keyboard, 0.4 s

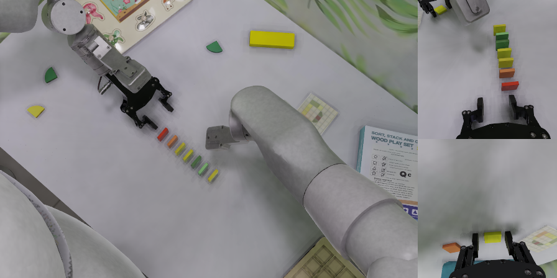R 174 988 194, 37 93 -2, 5 0 100, 40. L -99 982 274, 60 63 -50, -65 0 -76, 40. Camera 1004, 0 98 22, 100 0 0

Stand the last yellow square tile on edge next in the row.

R> d1 f3
